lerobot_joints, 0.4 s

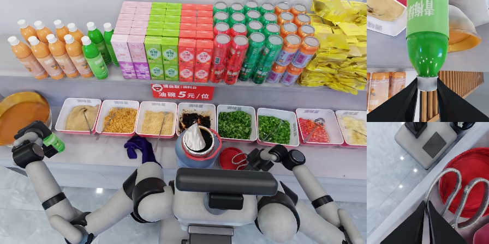R joints 53 71 43 -146 -16 -23 -88, 211 -237 59, -16 17 -97, 74 67 -1, 6. L joints 42 56 81 -107 -100 -55 -13, 279 686 270, 61 57 -54, -69 73 -1, 28. Camera -102 73 1042, 49 2 -87, 4 -100 0
{"right_j1.pos": 53.4, "right_j2.pos": 70.6, "right_j3.pos": 43.4, "right_j4.pos": -145.6, "right_j5.pos": -16.0, "right_j6.pos": -23.3, "right_j7.pos": -88.0, "right_grip.pos": 7, "left_j1.pos": 42.2, "left_j2.pos": 56.4, "left_j3.pos": 81.3, "left_j4.pos": -106.9, "left_j5.pos": -99.9, "left_j6.pos": -55.3, "left_j7.pos": -13.2, "left_grip.pos": 31}

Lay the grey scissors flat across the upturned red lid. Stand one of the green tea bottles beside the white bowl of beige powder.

{"right_j1.pos": 52.7, "right_j2.pos": 71.3, "right_j3.pos": 42.3, "right_j4.pos": -147.3, "right_j5.pos": -16.7, "right_j6.pos": -21.8, "right_j7.pos": -87.8, "right_grip.pos": 0, "left_j1.pos": 44.7, "left_j2.pos": 53.3, "left_j3.pos": 73.6, "left_j4.pos": -107.5, "left_j5.pos": -103.6, "left_j6.pos": -43.8, "left_j7.pos": -12.4, "left_grip.pos": 0}
